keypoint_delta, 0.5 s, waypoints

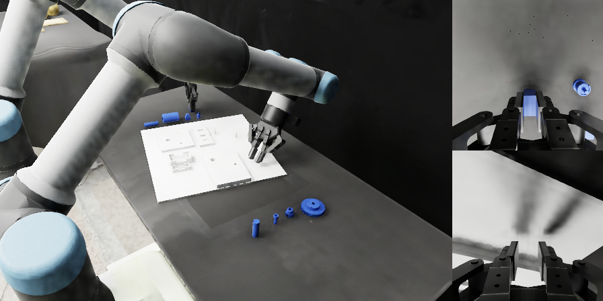R 93 625 866, -41 82 -40, 69 0 -72, 20. L -132 628 1203, 0 100 0, 31 0 -95, 11. Camera 660, 0 57 82, 100 0 0

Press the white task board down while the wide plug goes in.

R500500500497500503503500497 L504463486496501510503501489
